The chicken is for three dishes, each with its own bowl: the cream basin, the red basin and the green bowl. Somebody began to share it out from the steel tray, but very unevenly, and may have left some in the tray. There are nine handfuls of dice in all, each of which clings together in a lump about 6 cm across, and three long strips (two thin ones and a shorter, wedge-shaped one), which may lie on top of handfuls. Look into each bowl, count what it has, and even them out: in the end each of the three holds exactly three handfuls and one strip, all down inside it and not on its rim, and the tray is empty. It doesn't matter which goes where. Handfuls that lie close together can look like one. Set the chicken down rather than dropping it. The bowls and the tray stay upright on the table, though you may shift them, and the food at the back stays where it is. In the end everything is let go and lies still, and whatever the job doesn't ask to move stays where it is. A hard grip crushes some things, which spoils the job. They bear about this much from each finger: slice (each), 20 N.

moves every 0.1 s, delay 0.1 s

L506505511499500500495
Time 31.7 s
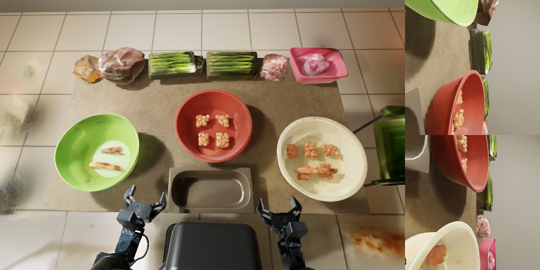C568 R564710279494528596600502506107e566666145 L452708288522525594598499478107e425669157

L511509523497500500495
L516505531497500500491e478538532
L517501534498500500493e475538538
L521497534498501501490
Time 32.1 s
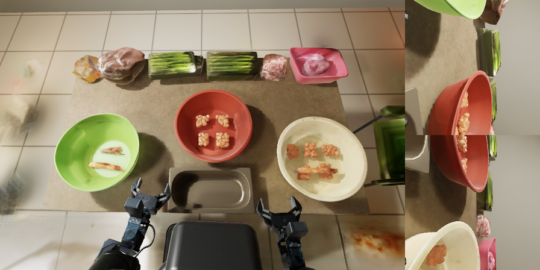C568 R564710279494528596600502506107e566666145 L456713296520531593598498480099e422679164

L520494534497500501493
L521489534497500500490
L520487535496499500494e504540555
L521486535495499500491e507538562
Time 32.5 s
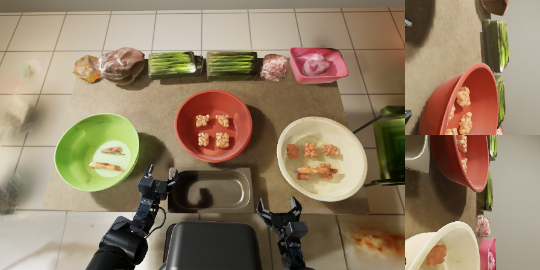C568 R564710279494528596600502506107e566666145 L464714308519539590598498481088e423695181

L520483535496500501494
L520481535496499500500
L520483534494499500500
L521483534493499500500e538515573
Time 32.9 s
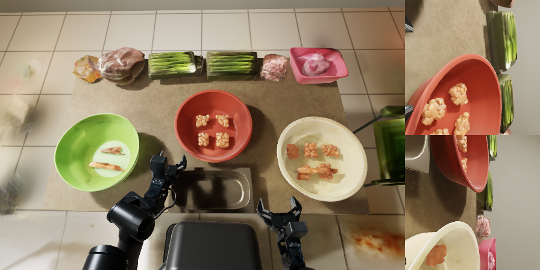C568 R564710279494528596600502506107e566666145 L472711319516549585598499482081e432707206

L521483535493498500500e541506572
L517486536493498501500
L521487534492499500500
L516493535490497501500
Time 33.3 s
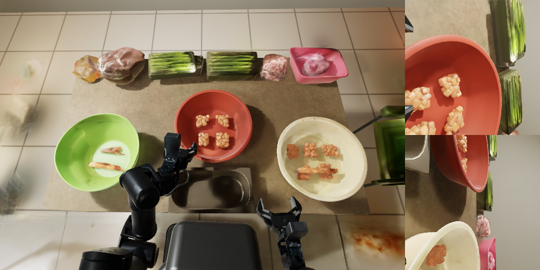C568 R564710279494528596600502506107e566666145 L482707330515560578599498483081e447710233

L517498535489497501500
L518504534488499502500
L519508531487499502500e500477547
L518513528487498501500e500477540
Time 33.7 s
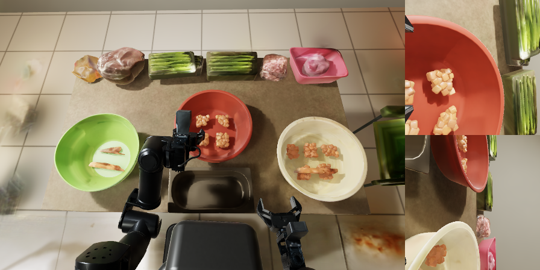C568 R564710279494528596600502506107e566666145 L489708343510573567599497488081e449703255

L515517526487499502500
L511518521488499502500
L511516517489499502500
L506509509494499501500e491486517
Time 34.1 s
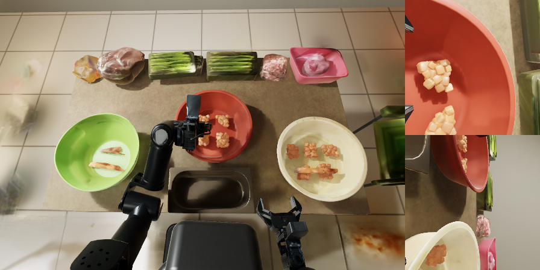C568 R564710279494528596600502506107e566666145 L494716352506585553600498490081e451695268

L505508507495499501500e489487515
L501512508494499502500
L502508506495500501500
L503505505496500501500
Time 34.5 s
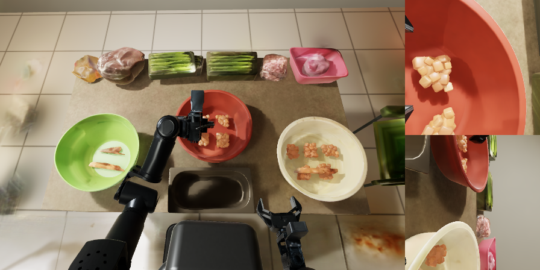C568 R564710279494528596600502506107e566666145 L496720354504589545600499492081e449689274

L504507505496500500500e491487513
L504506504497500500500e487487512
L497505505498500503500
L501505504497500502500
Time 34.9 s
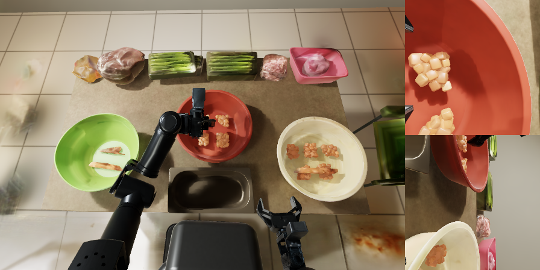C568 R564710279494528596600502506107e566666145 L497723356504591541600499493081e447685278

L501504503497499500500
L503504503497500500500e492488510
L502505503497500500500e490485511
L496503504
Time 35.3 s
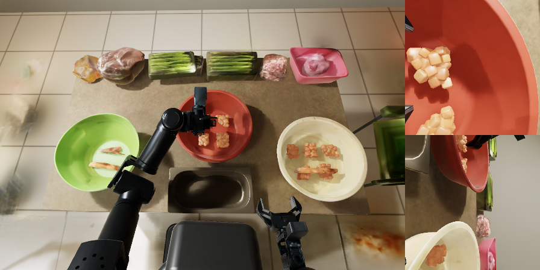C568 R564710279494528596600502506107e566666145 L499725357504593536600498493081e446682280

L498501502
hold
hold
hold
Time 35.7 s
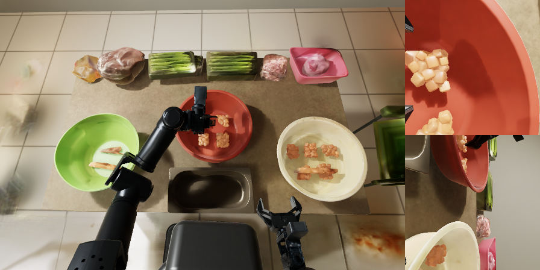C568 R564710279494528596600502506107e566666145 L498726357503593536600500493081e445680282

L503504510500496500505
L507510519500493500505
L508517515499494500500
L505522509500496501500e505491506
L501521504500498501494e499493504
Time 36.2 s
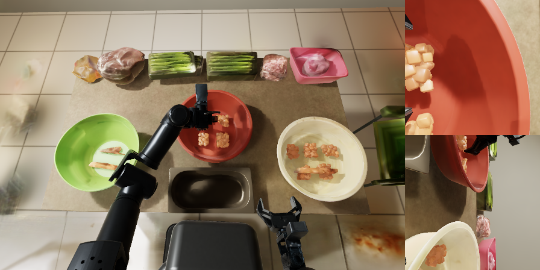C568 R564710279494528596600502506107e566666145 L500731363501593536600499501085e449677284

L497516502500500502494
L498510502500500501488
L499507502500500500488
L501503501500500500488
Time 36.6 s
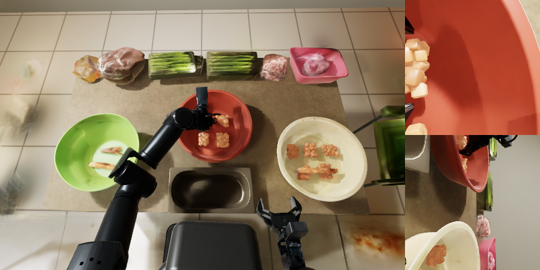C568 R564710279494528596600502506107e566666145 L500737364499593536600500502075e449676285

L502500500500500500488
L502499500500500500488e495494504
L502499500500500500488e494493504
L498500501501501502488
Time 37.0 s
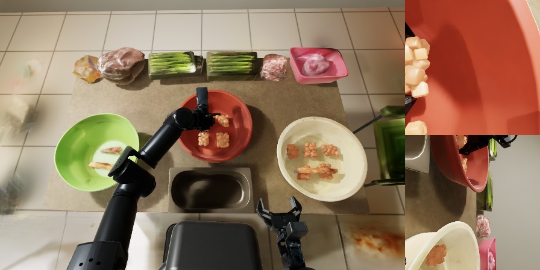C568 R564710279494528596600502506107e566666145 L501738364500594535600499503060e448675286

L499500500500500501488
L502490499500500499488
L502481499500500499494
L500466501500500500494
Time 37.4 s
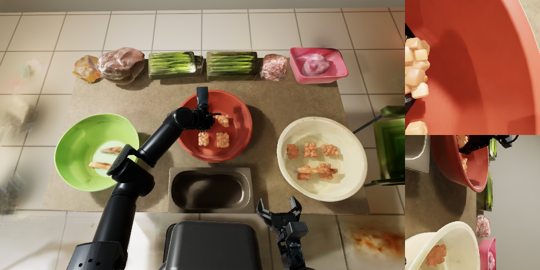C568 R564710279494528596600502506107e566666145 L500736364499594535600500502058e447673286

L499456502500500500494e488483509
L497455503501500499504e483482509
L490462502
L493480499
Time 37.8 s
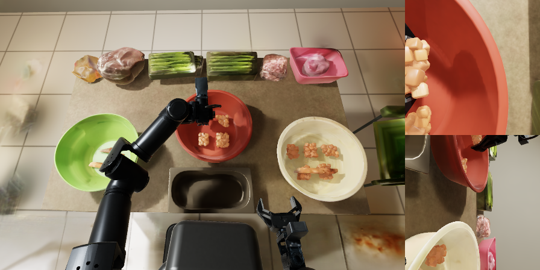C568 R564710279494528596600502506107e566666145 L500720364499594535600500502058e444669289

L499493500
hold
hold
hold
L492489493500506500500
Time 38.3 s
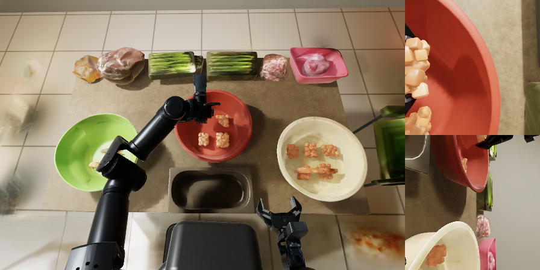C568 R564710279494528596600502506107e566666145 L499717363499594535600500502058e441668289

L484477486500511500500
L477473485501512500500
L477475485501513500500e462483499
L475478484501513500500e460478498
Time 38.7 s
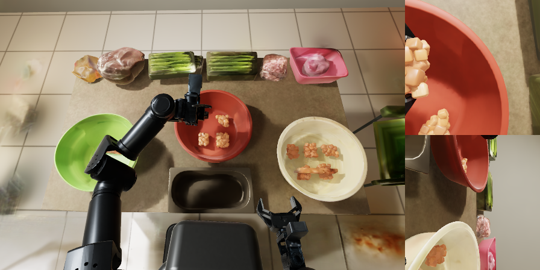C568 R564710279494528596600502506107e566666145 L493709358506594534599499487058e433667288

L471480485501512502500
L472483484501512501500
L472485484501511501500
L471485485500511500500e466476491
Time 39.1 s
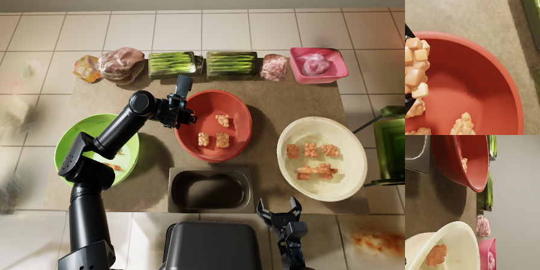C568 R564710279494528596600502506107e566666145 L482702351511594534595500469058e419660287

L471486485500511500500e466472491
L466486486501510502500
L469489485500511501500
L469490486500511500500
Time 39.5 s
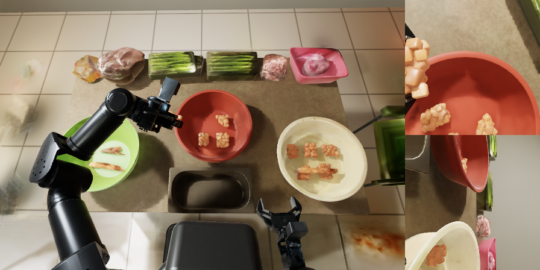C568 R564710279494528596600502506107e566666145 L470697345517594531589500454058e407653283

L468489487501510500500e477486486
L468491486500509500500e477486484
L467491486500509501500
L468492486500510500500
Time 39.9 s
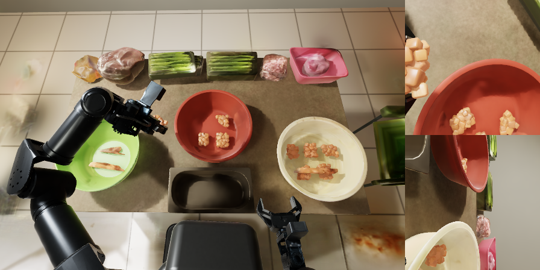C568 R564710279494528596600502506107e566666145 L457694340521594528580500441058e398648277

L468492486501510500500
L466493485501510501500
L466495484501510501500
L468498483501509501500
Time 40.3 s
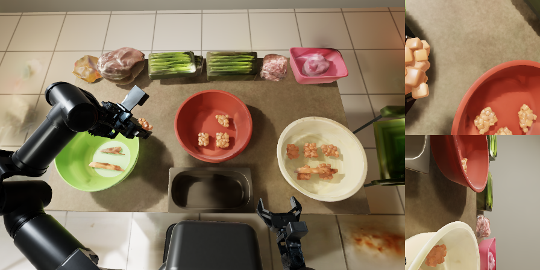C568 R564710279494528596600502506107e566666145 L443691335525594525571499430058e388641268

L470501482500509500500
L470506481499509500500
L469508481500509501500
L470511480499509501500
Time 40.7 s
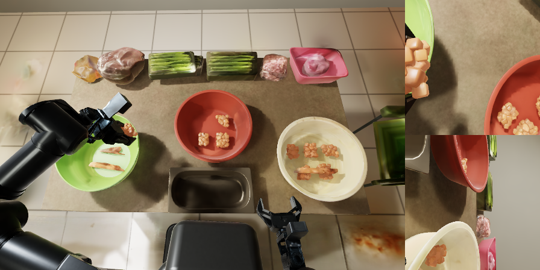C568 R564710279494528596600502506107e566666145 L431691330529593522561500421058e379638255

L471512479499509500500
L472514480499508500500
L471517479498507500500
L474521478498508500500
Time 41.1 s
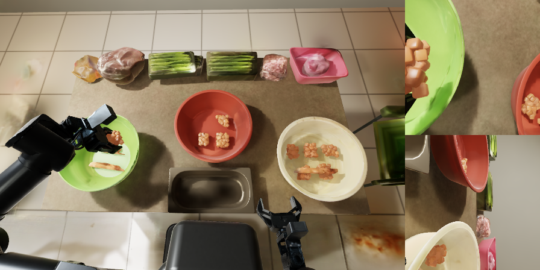C568 R564710279494528596600502506107e566666145 L419695323531593519550501414058e373636241

L474523478498508500500
L475525478498507500500
L475526479498506500500
L477527479498506500500
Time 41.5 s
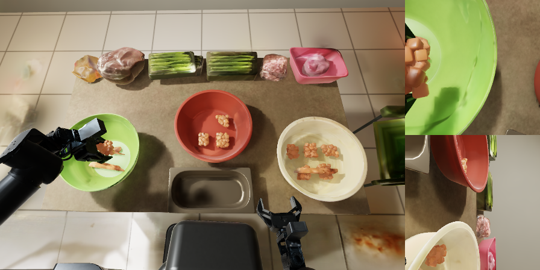C568 R564710279494528596600502506107e566666145 L409702317532593515539501408058e371635230

L478528479498506500500
L481529480498506499500
L482530480498506499500
L485529483498505500500
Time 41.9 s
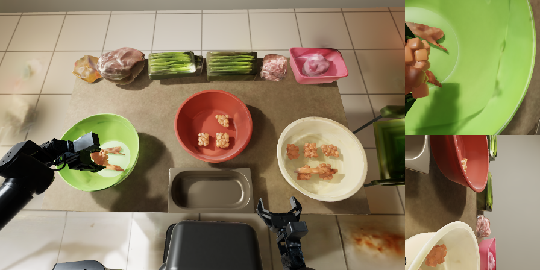C568 R564710279494528596600502506107e566666145 L400712311534593512529501404058e371634225

L488527486498504500500
L494516491
L497515494
L499516496500502499500
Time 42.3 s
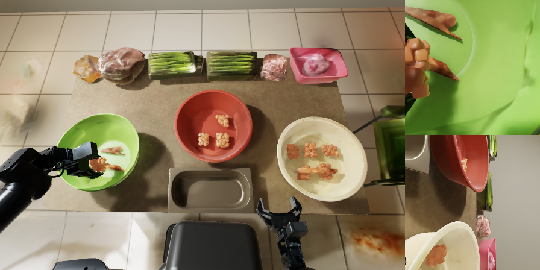C568 R564710279494528596600502506107e566666145 L396720307534594509525500403058e371634224

L500514495
L500513496
L501512498
L501511497
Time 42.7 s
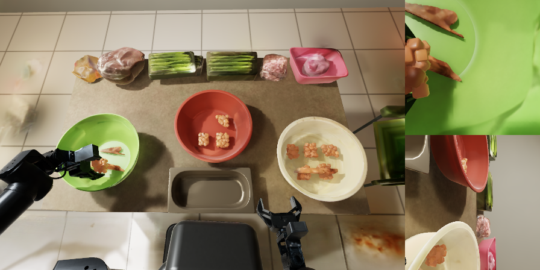C568 R564710279494528596600502506107e566666145 L396725307534593509523501403058e371635225

L501509497
L501509497
L501509497
L501509497
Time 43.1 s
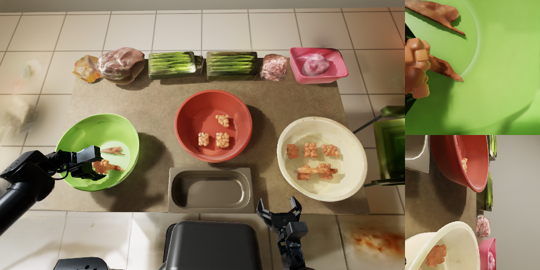C568 R564710279494528596600502506107e566666145 L396728307534593509523501403058e371636226

L501509498
L501507497499500500515
L501505497499500500515
L501504498499500500511
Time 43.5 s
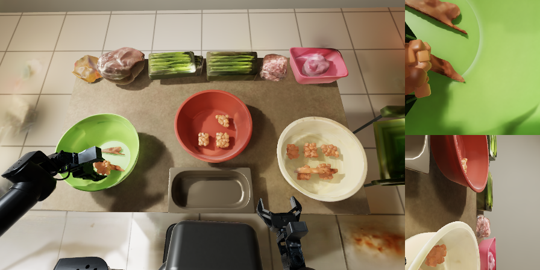C568 R564710279494528596600502506107e566666145 L395730307534594509523501403065e371636227

L502503498
L501503497
L501502497
L501502497
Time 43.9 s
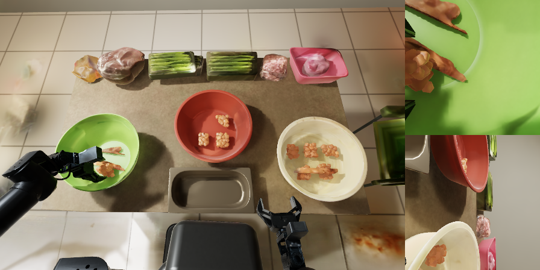C568 R564710279494528596600502506107e566666145 L396730307534594509523500403072e371636227

L501502498
L501501498
hold
hold
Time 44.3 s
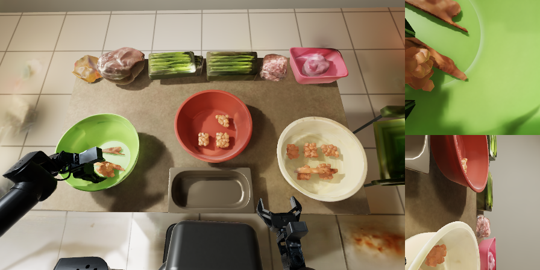C568 R564710279494528596600502506107e566666145 L396730306534594508523500403072e371636227

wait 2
L500489500
L500478500
L497470509501502501500
L495468515501504502500
L491482526501506504500
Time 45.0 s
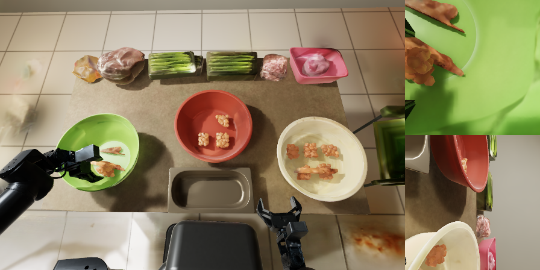C568 R564710279494528596600502506107e566666145 L396723306534594505521498402072e371635226

L488496534501507505500
L490502532501507504500
L490501528501506504500
L494500517500503502500
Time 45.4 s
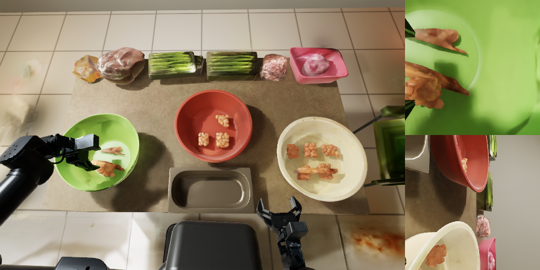C568 R564710279494528596600502506107e566666145 L392721317528596503511500401072e372638234

L496499515500502502493
L494500516500503502493
L497499514501503501495
L496500511501502502494
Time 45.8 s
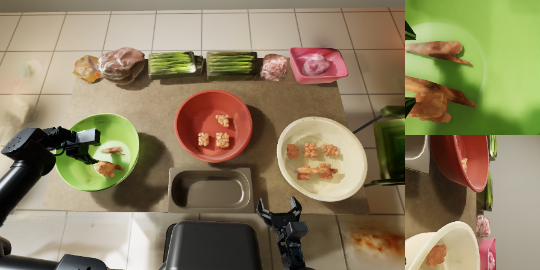C568 R564710279494528596600502506107e566666145 L390722322526597501507499400066e373641240

L496500511501502502495
L498500511
L498501509500501501495
L497502508500502501495
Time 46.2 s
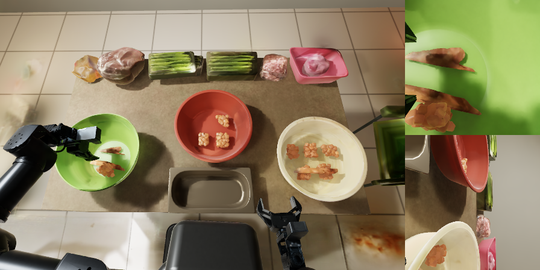C568 R564710279494528596600502506107e566666145 L389723325524597501505499400060e374642243

L498501507
L498503506500501501495
L499504505500501502495
L500503503
